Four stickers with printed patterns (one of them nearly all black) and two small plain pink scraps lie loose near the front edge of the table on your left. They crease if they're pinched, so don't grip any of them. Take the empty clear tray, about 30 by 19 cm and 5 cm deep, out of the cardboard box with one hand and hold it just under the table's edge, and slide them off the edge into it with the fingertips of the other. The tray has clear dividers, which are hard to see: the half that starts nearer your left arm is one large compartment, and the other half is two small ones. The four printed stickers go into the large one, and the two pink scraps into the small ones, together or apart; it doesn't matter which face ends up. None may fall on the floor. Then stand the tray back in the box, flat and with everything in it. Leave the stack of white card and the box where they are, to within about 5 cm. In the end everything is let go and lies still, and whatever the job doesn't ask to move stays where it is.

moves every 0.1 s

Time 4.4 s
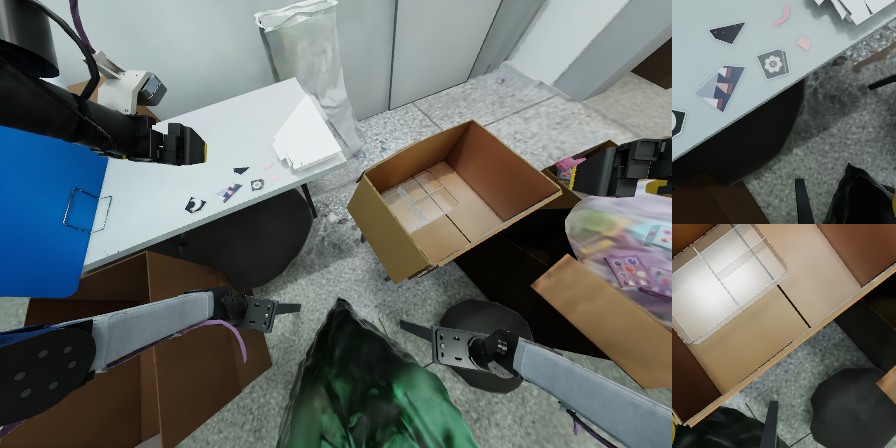C567 R597566294509588546599498485093 L417565319502589546599503488093

R501510509497505502500
R501519518494509504500
R503535534489517508489
R506545544486524509490
R509550550485529509487
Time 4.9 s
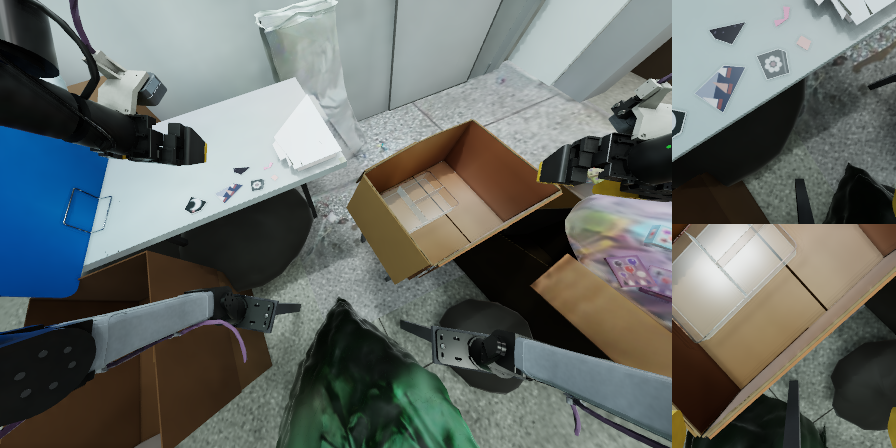C567 R596580304504595530596505473082 L417565319502589546599503488093

R510546553487532508492
R510544552488534507489
R510545549487535508493
R508551543485535509489
R506555537483535510492
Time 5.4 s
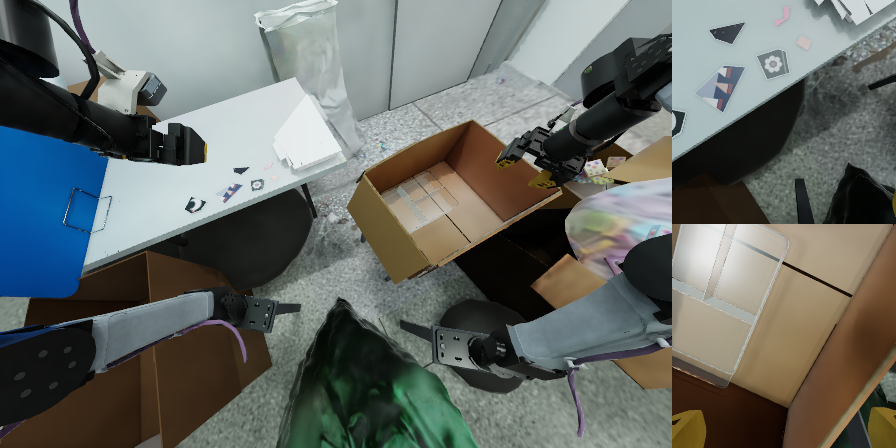C567 R600602326499599511578507438064 L417565319502589546599503488093

R502557528485529509492
R499557520486523508500
R497557512488517507500
R497557515492514505500
R498560514494512504495
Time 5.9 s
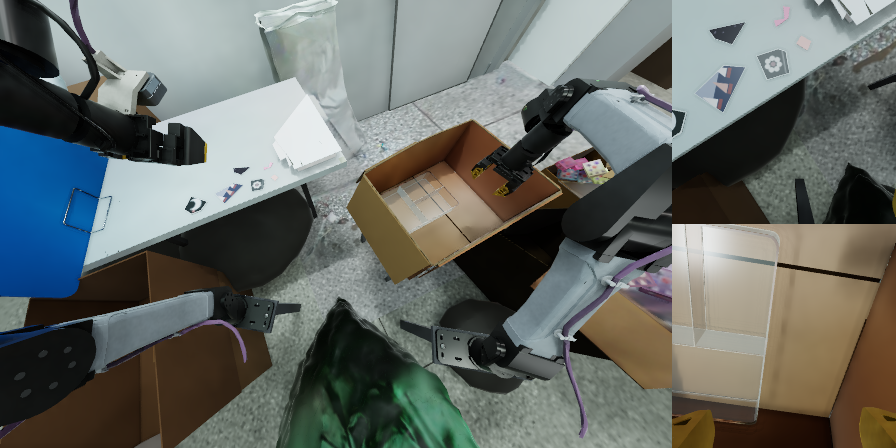C567 R601627334492600496560502420057 L417565319502589546599503488093

R499563515495511504495
R498565511495510504495
R498568508494509504500
R498557505495508504500
R498547503495507503500
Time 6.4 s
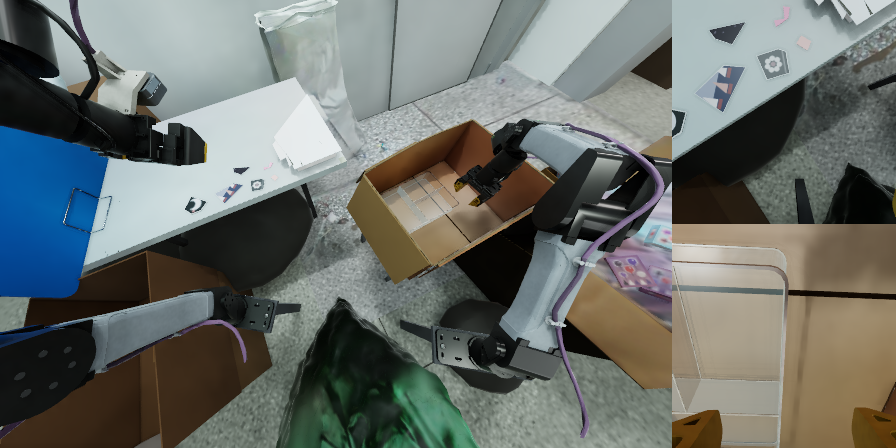C567 R601652338487599492552500415052 L417565319502589546599503488093

R498526502497505502500
R499511502498504501500
R500502501499503501500
hold
R498502497498501501500
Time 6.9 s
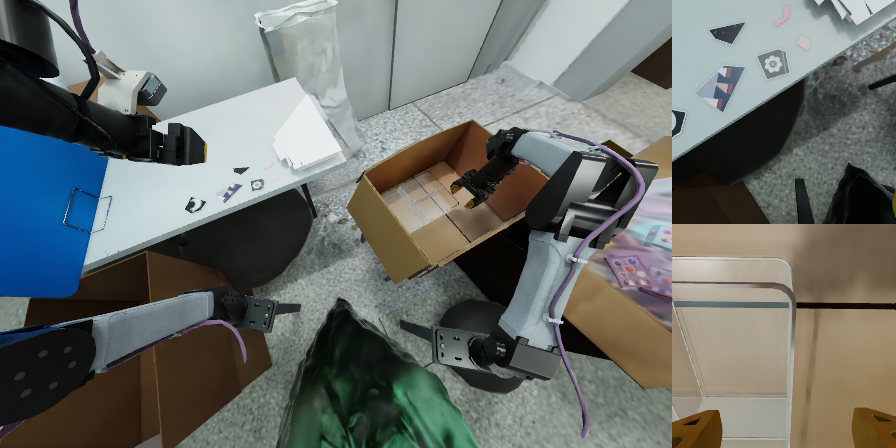C567 R601656340487599493549500413052 L417565319502589546599503488093

R498502497497501501500
R498502496497501501500
R499502496497501501500
R498502492496500502500
R498502492496500501500
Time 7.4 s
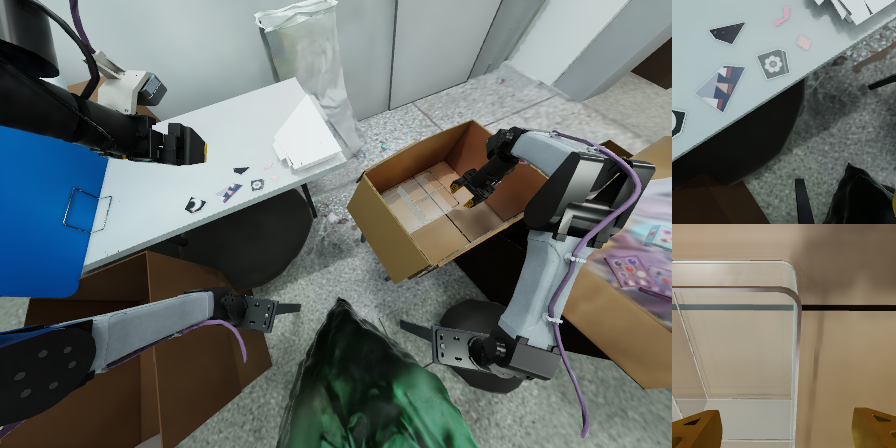C567 R601656340486599493549500413052 L417565319502589546599503488093

R498501493497500501500
R499500496
R500499498
R499500498
hold
